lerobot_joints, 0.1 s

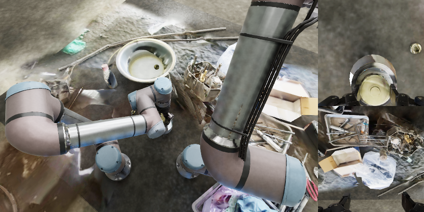R joints -72 -78 -48 -118 83 16, 274 -473 708, 39 -27 -88, 59 81 2, 87. L joints 57 -105 131 -116 -90 -21, 248 -64 133, 0 -1 -100, 73 68 0, 53. Camera -183 -49 1037, 48 1 -87, -2 -100 -2
{"right_j1.pos": -72.4, "right_j2.pos": -77.8, "right_j3.pos": -47.6, "right_j4.pos": -117.8, "right_j5.pos": 82.9, "right_j6.pos": 16.5, "right_grip.pos": 99, "left_j1.pos": 57.3, "left_j2.pos": -105.2, "left_j3.pos": 131.3, "left_j4.pos": -115.9, "left_j5.pos": -90.0, "left_j6.pos": -20.9, "left_grip.pos": 60}

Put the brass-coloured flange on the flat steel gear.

{"right_j1.pos": -72.4, "right_j2.pos": -77.8, "right_j3.pos": -47.6, "right_j4.pos": -117.8, "right_j5.pos": 82.9, "right_j6.pos": 16.5, "right_grip.pos": 100, "left_j1.pos": 57.3, "left_j2.pos": -104.4, "left_j3.pos": 132.1, "left_j4.pos": -117.3, "left_j5.pos": -90.0, "left_j6.pos": -20.9, "left_grip.pos": 50}
